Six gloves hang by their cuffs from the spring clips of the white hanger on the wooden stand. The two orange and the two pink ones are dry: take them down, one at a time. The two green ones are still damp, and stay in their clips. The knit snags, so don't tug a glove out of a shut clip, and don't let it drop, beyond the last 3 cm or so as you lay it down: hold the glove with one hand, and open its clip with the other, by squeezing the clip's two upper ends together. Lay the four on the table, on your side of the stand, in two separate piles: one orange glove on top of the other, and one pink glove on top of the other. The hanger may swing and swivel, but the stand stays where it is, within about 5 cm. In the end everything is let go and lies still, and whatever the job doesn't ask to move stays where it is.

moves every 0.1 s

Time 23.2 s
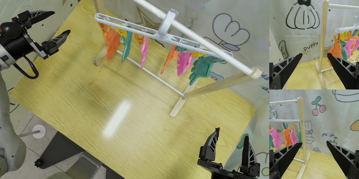C584 R567620236531524592595500468082e490651145 L443625319572527563566501425083e388650212

R500498501e501500499
R499493504501499498500e504499497
R497484509502498495500e509498495
R495477513503498492500e514497493
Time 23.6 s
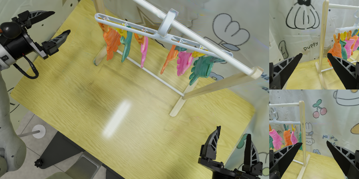C584 R566616238531521593595496469082e493650143 L443625319572527563566501425083e388650212

R491471517504497491500e518495490
R487468520505496491500e522493488
R483466522505495490500e525491487
R478467523505495491500e527489486
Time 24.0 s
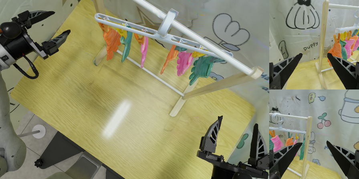C584 R561602246529510595595487473082e501647139 L443625319572527563566501425083e388650212

R475469524505494493500e529487485
R471474523505494495500e530484485
R471480521504495496500e529482484
R469488520502495498500e529479484
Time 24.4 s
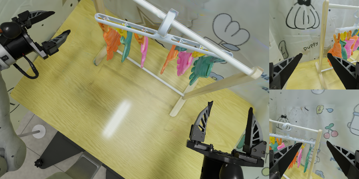C584 R550592255522502597596483478082e513640132 L443625319572527563566501425083e388650212

R471496517501496501500e529477485
R474504514499497503500e527476485
R477513511497499505500e526474486
R481519507495500506500e524473487
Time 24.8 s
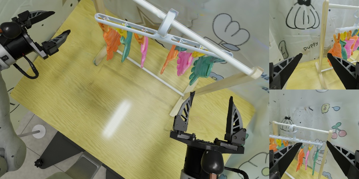C584 R541595260520505598597489480082e524630126 L443625319572527563566501425083e388650212

R485526504493501506500e521474488
R491530500492503506500e519474490
R493532497491504506500e516476491
R496532494490504505500e514478492
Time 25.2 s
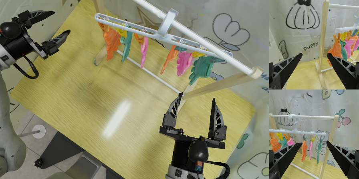C584 R538607260524519595597496476082e531621122 L443625319572527563566501425083e388650212

R498529492491504504500e511480493
R500524492493504503500e508484494
R500519493494503502500e506488496
R500511496497501501500e503493498
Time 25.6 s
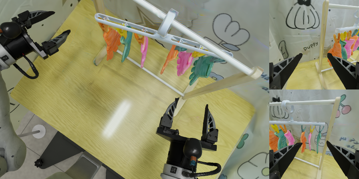C584 R539616257528529592596497471082e534615120 L443625319572527563566501425083e388650212

R500503499e501497499
hold
hold
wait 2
L500499500e498500500
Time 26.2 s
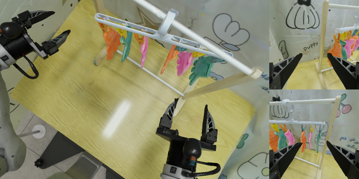C584 R538617257528529592596497472082e535614120 L443625319572527563566500425083e387650212

L500497501503500501500e492499500
L501494502505500502500e483497500
L503492501506500502500e475495500
L505490500508500502500e469492499
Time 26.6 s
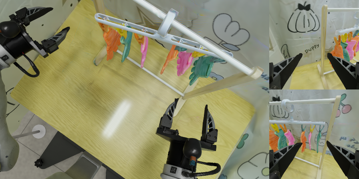C584 R538617257528529592596497471082e535614120 L444621321571523566567507426083e380649212

L507491497507500501500e464489499
L509494495506500500500e461486500
L510497493504500499500e460483501
L510502492501499499500e461480502
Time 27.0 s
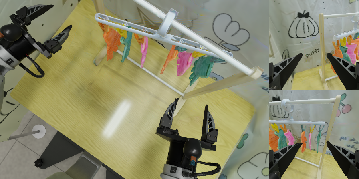C584 R539617257528529592596497471082e535614120 L447617320570515569569511428083e366643212

L509506491498499498500e463478503
L508512490496498498500e466477504
L505517490494497498500e469477504
L504520489493498499500e474479504
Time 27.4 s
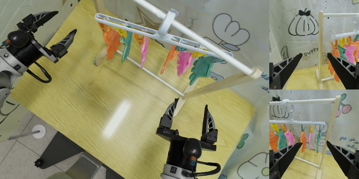C584 R539617257528529592596497471082e535614120 L449621317568516572572503431083e353635214

L501520491493498500500e479482505
L500516493494498500500e485486504
L501511495496499500500e491491503
L501505497e496496501
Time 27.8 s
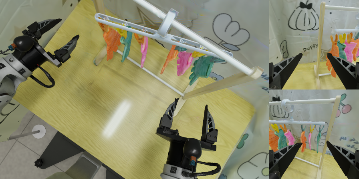C584 R539617257528529592596497471082e535614120 L449626315566521572574498433083e348630215

L501502499
hold
hold
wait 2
R488499508499500500461 L507502493501495498461
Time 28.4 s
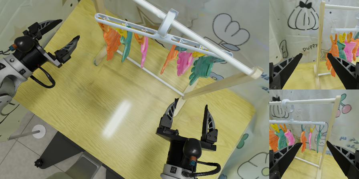C584 R538617257529529591596497471076e534615121 L449627315565521573575499434076e348631215

R476498517498500500461 L515505488503491496461
R466494523499498501475 L522505481503491494475
R477493516500498500493 L515503488501495496494
R478494516 L515502488501495495500
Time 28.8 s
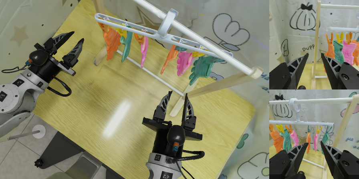C584 R529616264528531591596497472044e533625134 L455629310557514581582497443044e354636211

R474496519499499500500 L515503488503491495500
R467496523e497514543 L521507482501491494500
R479496515e503501527 L515504489500494496500
R478497515499498500500 L515504490501494496500
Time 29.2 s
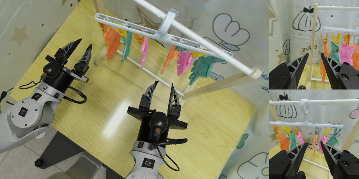C584 R519615271527533591596497473044e532629147 L461630305548509587588493453044e363642208

R475497519498499499500 L515504488503491495500
R467495523498498500500 L521508483502491494500
R478497515e503494527 L515505489501495496500
R479497515e507489526 L515505490501494496500
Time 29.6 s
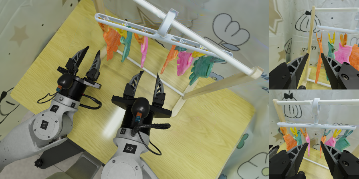C584 R510614278526535590596496474044e529631161 L466632300538503592592489462044e372646204

R477496518499499498500 L515504488502491495500
R467495523 L522507483502491494500
R479497515499499500500 L515504490501494497500
R479498514498499500500e498491526 L508502496
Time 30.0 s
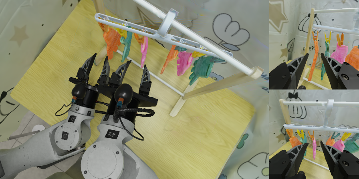C584 R501613284525537590597496475044e526631173 L472634296529499596595485471044e382649201

R475497518e496488532
R469493523499498499500
R479497515
R480497514
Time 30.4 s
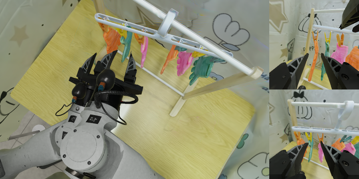C584 R491612291524538589597495476044e522628184 L472634296528499596595485472044e382649200

R475497518498499499500e489489528
R469496520e488485532
R481495514
R483498512
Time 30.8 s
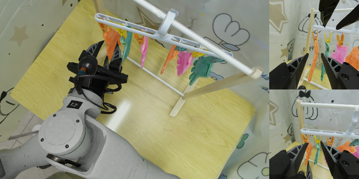C584 R482611298523539589597494477044e518624193 L472634296528499596595485472044e383649200

R485498512499499500500
R485497510
R488497508e496489513
R489498507e499489512
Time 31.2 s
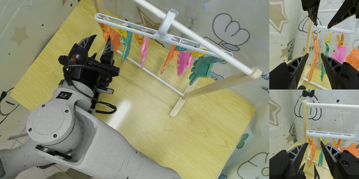C584 R477611302522540589597495478044e515622198 L472634296528499596595485472044e383649200

R492497506499500499500
R493498504
R493498504
R494499504
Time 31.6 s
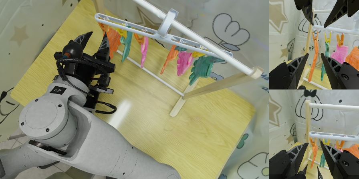C584 R475611304523541588597494478044e514620201 L472634296528499596595485472044e383649200

R494499503
R494498503e501492505
R496498502e502493504
R498498501
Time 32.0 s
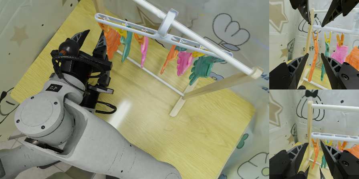C584 R473610305522541588597494478044e513618202 L472634296528499596595485472044e382649201

hold
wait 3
L505499511500507498500
L511498521500513497500
L508496529501508499500
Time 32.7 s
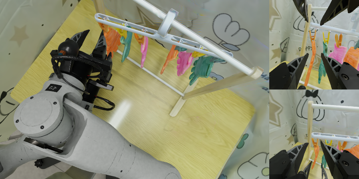C584 R473610305522541588597494478044e513618202 L476634301539499592591482462044e381649205

L508497529501503500500
L506499518
L505500516
L507502516
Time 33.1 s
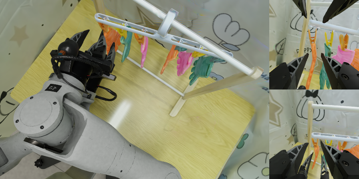C584 R473610305522541588597494478044e513618202 L478633308540498591590482460044e383650210

L506500518
L504500511
L502500507
L502501506
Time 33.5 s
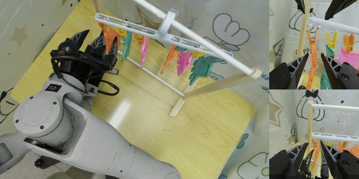C584 R473610305522541588597494478044e513618202 L480633312540498592590482460044e386650213

L501501505500500500460
L500502503500500500460
L500502501500500500471
L499501501500500500491
